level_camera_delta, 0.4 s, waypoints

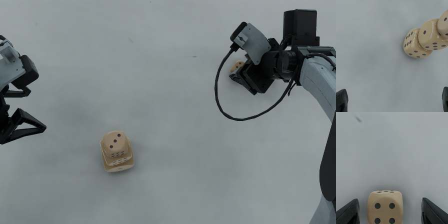R 247 944 404, -41 86 32, 61 0 80, 60. L -177 822 256, 69 72 4, 42 -36 -83, 92. Camera 972, 8 95 30, 100 -9 0

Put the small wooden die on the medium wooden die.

R501507496498502499499 L500500500500500500501
